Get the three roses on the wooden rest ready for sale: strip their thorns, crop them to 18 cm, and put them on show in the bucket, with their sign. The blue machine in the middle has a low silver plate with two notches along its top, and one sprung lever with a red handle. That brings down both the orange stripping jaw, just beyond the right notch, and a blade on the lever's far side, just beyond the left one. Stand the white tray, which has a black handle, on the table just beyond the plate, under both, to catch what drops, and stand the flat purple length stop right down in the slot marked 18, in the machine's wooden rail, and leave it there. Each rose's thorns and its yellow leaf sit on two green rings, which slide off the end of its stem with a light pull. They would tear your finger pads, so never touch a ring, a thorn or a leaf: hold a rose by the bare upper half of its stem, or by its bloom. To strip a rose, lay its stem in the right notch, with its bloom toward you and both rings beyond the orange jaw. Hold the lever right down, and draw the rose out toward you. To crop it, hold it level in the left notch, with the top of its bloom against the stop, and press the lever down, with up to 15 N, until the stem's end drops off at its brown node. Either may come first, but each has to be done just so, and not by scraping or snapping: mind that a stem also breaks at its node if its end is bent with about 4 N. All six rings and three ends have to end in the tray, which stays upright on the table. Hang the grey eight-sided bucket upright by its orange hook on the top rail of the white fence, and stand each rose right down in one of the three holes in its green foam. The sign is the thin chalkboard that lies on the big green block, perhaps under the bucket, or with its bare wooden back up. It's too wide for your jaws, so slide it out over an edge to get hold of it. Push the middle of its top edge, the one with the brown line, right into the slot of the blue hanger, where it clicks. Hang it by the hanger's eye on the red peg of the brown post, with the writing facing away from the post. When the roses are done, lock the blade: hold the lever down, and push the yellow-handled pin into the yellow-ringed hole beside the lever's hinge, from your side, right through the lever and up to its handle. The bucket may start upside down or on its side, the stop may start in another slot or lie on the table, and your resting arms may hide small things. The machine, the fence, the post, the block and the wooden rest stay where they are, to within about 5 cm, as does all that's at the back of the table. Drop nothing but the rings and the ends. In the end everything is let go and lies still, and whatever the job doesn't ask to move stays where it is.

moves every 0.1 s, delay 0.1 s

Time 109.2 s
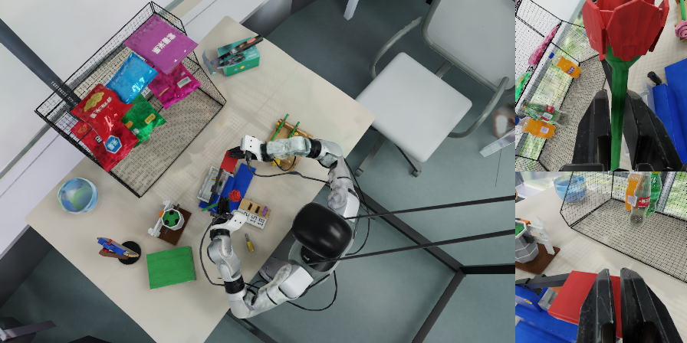C574 R475781347406534505505499600008e560779345 L474781309496525597572568485009e489792228

L466490499505484492492
L461488499507481490492
L462489498507480489492
L466490498507479489492
L469490498507479489492
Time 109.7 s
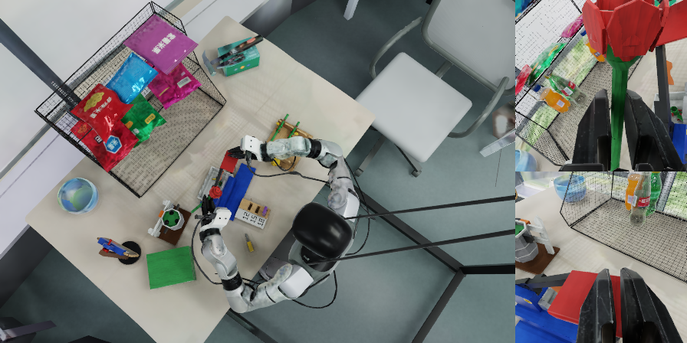C574 R475781347406534505505499600008e561779345 L460775310475517595582557511009e488792232

L471492498507479489492
L473492497507480490492e496499513
L471494497506480490492e496498514
L470496497506480490492
L467500498506480489492
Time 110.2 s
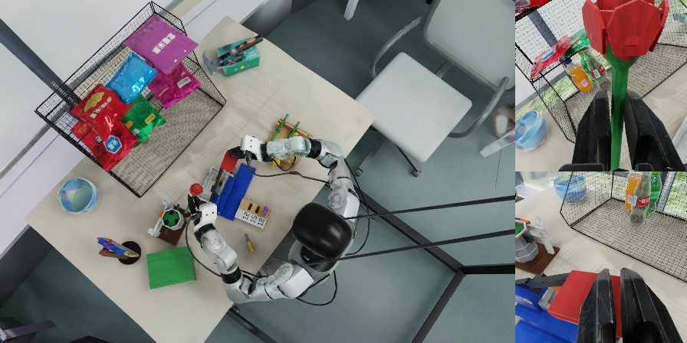C574 R475781347406534505505499600008e561779345 L448771311450512586582540541009e486792240

L464501497507480489492
L462501497506481490492
L464502496505482492492
L469502496503485494492
L475502497502488495492
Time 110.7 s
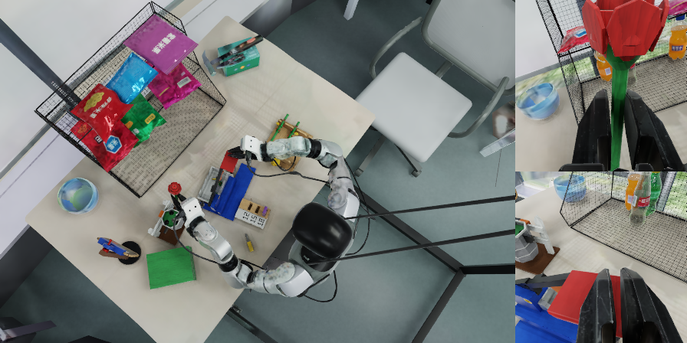C574 R475781347406534505505499600008e561779345 L434770311432513572573522564009e485792249

L479501497502491497492
L483501498502492498492
L487499499501494499492
L490497500501495500492
L490497499501496500492
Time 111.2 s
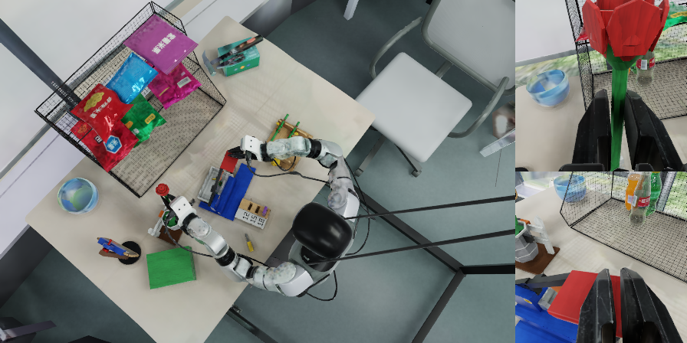C574 R475781347406534505505499600008e561779345 L427771311426516565567516572009e485790253

L491497500501496500492
L490496500501496501492
L494496501500497501492
L497496500
L499496501
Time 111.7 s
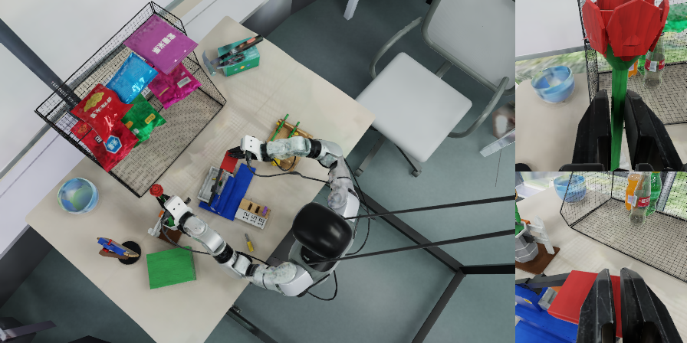C574 R475781347406534505505499600008e561779345 L424771311423516562564512576009e484789255

L500497501
L500497501
L501495501
L501496501
L501497502
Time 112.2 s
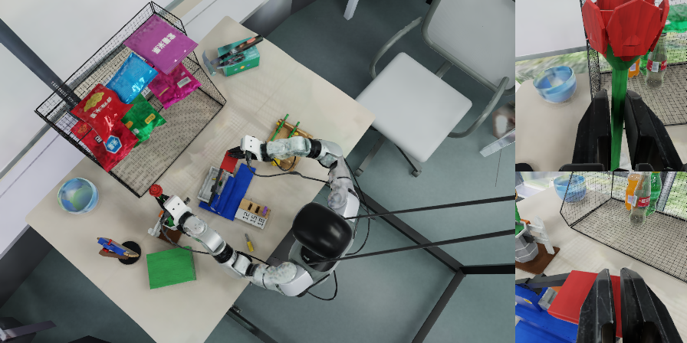C574 R475781347406534505505499600008e561779345 L424771311423516562564513576009e484789255

L501498501
hold
hold
hold
hold
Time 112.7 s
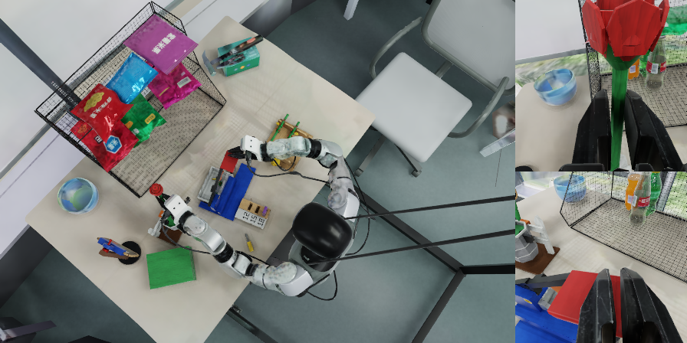C574 R475781347406534505505499600008e561779345 L424771311423515562564514576009e484789255

L500503499
L500506499
L500509498
L500510498
L500510499
L500509499
L500510499
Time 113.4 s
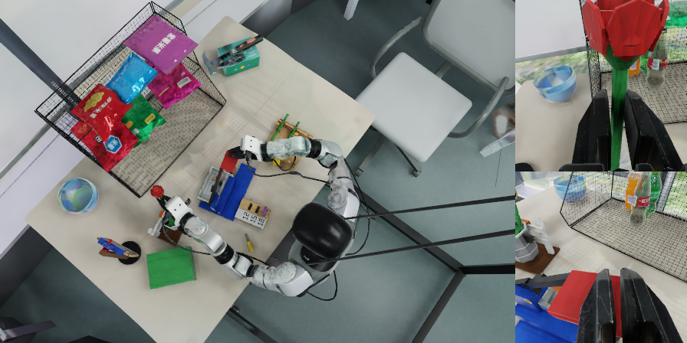C574 R475781347406534505505499600008e561779345 L424774310423515562564514576009e485791254

L500510499
L500510499
L500510499
L500511498
L500511499499500499492
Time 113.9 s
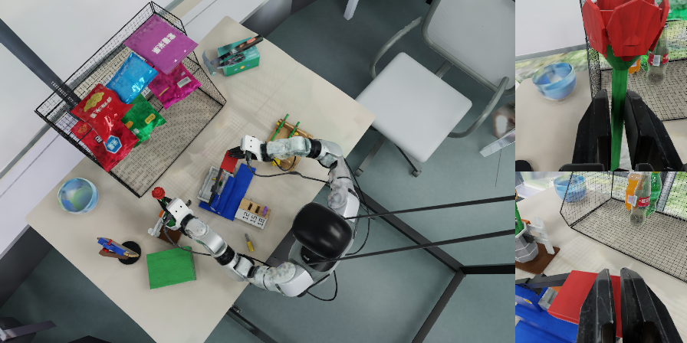C574 R475781347406534505505499600008e561779345 L424777310423515562564514576009e486793253

L500509499
L500507499
L500506499
L499504499
L499504500
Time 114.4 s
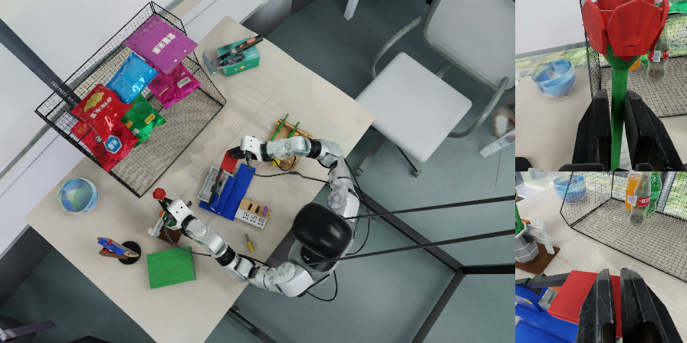C574 R475781347406534505505499600008e561779345 L424779310423515562564515576009e487793253

L499504499
L500503499
L500503500
hold
hold
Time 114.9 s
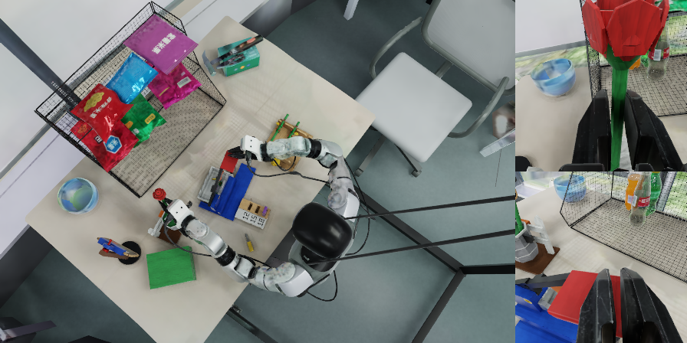C574 R475781347406534505505499600008e561779345 L424780310423516562564515576009e487794252

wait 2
L500509498
L500517497
L500521496499499500492
L500521497
L500517498
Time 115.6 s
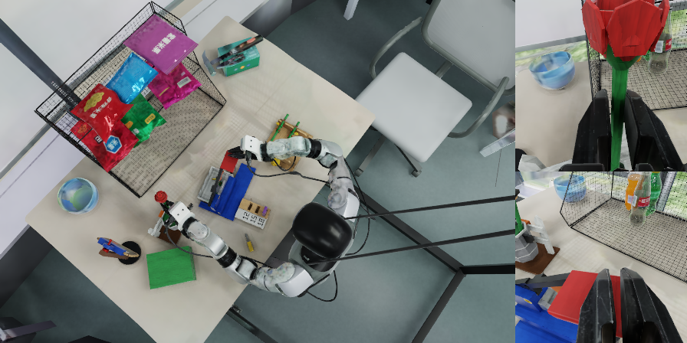C574 R475781347406534505505499600008e561779345 L424786308423517561563515576009e489796251

L500513498
L500507498
L500505499
L500504500499500500523
L500503500499500499522
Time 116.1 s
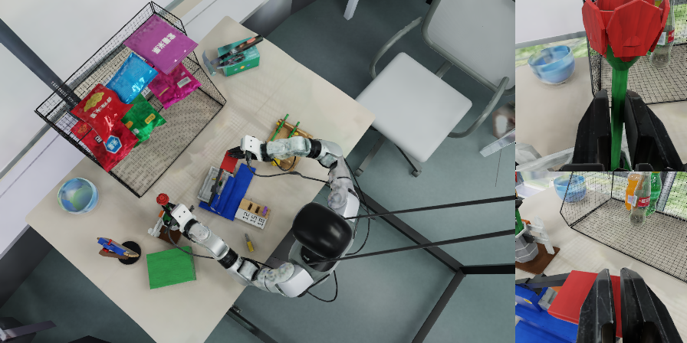C574 R475781347406534505505499600008e561779345 L424790308422517561563515576013e490798250

L501501500500501500516
hold
hold
hold
hold
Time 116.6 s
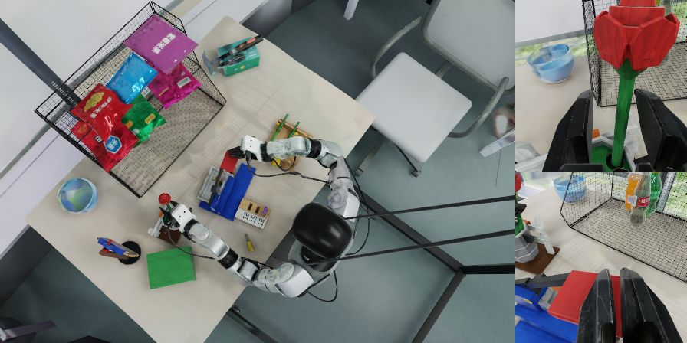C574 R475781347406534505505499600008e562778345 L424790308423517561563515576029e491799249

R513496496504498498500 L507499494
R527493492509496495500 L514497488
R538490488512494494500 L519495484
R526493487508495495500 L513493489
R527495490508495495500 L515494492501502501500
R532498493509495494500 L518496492501505502500
